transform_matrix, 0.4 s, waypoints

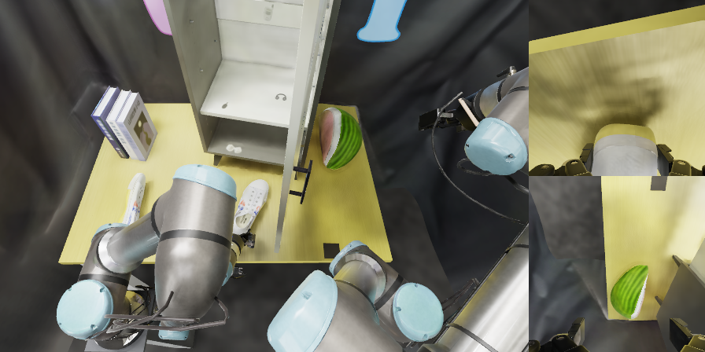R 377 -443 531, 47 3 -88, 0 100 3, 88. L 309 61 39, 69 -13 -71, 19 98 1, 66. Camera -97 -23 1053, 54 0 -84, 1 -100 1
right matrix: -0.882 -0.003 0.471 0.377 0.011 1.000 0.026 -0.443 -0.471 0.028 -0.881 0.531; gripper: 0.088
left matrix: -0.697 0.189 0.692 0.309 0.140 0.982 -0.126 0.061 -0.703 0.009 -0.711 0.039; gripper: 0.066

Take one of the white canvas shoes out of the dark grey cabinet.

left matrix: -0.697 0.189 0.692 0.309 0.140 0.982 -0.127 0.061 -0.703 0.008 -0.711 0.033; gripper: 0.088
